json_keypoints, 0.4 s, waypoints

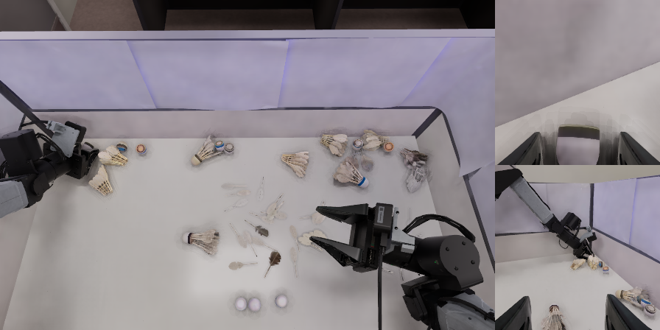R 276 -138 238, 29 95 10, 96 -29 0, 50. L 545 413 17, 74 -19 -64, -34 -93 -11, 50. Camera 142 -10 763, 43 -1 -90, -1 -100 0
{"right": {"points": [242.1, -252.7, 225.9, 243.0, -128.3, 237.9, 309.9, -148.4, 237.8]}, "left": {"points": [456.4, 436.8, 94.3, 533.0, 380.9, 13.0, 557.1, 445.9, 20.9]}}

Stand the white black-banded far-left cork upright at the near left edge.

{"right": {"points": [242.2, -252.6, 226.1, 243.1, -128.2, 238.0, 310.2, -148.4, 237.8]}, "left": {"points": [456.4, 436.8, 94.4, 535.3, 386.8, 13.8, 555.0, 440.1, 20.3]}}
